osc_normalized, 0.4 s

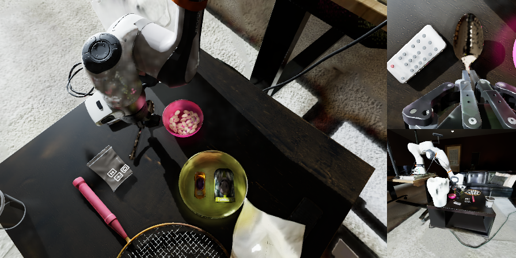R 613 -64 25, -9 -12 -99, -58 82 -4, 7. Camera 731 295 682, -30 -33 -89, -74 67 0

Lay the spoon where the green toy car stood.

[-0.001, 0.003, -0.020, 0.000, 0.001, -0.005, 0.99]
